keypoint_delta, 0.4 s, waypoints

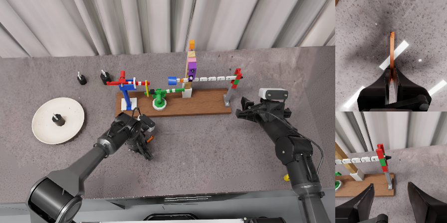R 265 644 364, -13 49 86, 99 12 8, 56. L -110 835 270, 3 100 3, 70 1 -72, 5. Camera 852, 0 89 45, 100 0 0

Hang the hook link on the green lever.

R500500500496499500504501500 L495471492507499519513498512
